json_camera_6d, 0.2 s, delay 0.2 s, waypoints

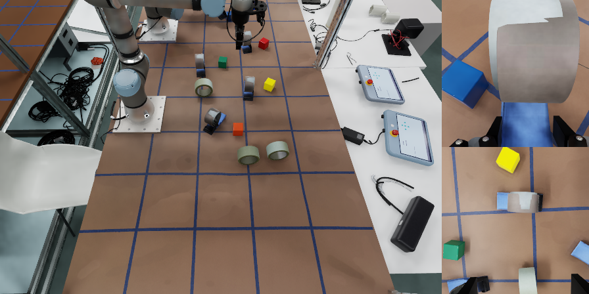R 77 -473 1040, -1 42 91, -2 91 -42, 88. L -53 -969 1622, 37 79 49, -77 55 -32, 54. Camera 989, -1 -50 -86
{"right": {"position": [0.077, -0.473, 1.040], "rotation": [1.000, 0.020, 0.001, -0.018, 0.907, -0.422], "gripper": 0.088}, "left": {"position": [-0.053, -0.969, 1.622], "rotation": [0.519, 0.257, -0.815, -0.771, 0.552, -0.317], "gripper": 0.054}}

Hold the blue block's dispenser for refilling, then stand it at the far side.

{"right": {"position": [0.077, -0.473, 1.040], "rotation": [1.000, 0.020, 0.001, -0.017, 0.907, -0.422], "gripper": 0.088}, "left": {"position": [0.073, -0.987, 1.592], "rotation": [0.337, 0.370, -0.866, -0.919, 0.328, -0.217], "gripper": 0.014}}
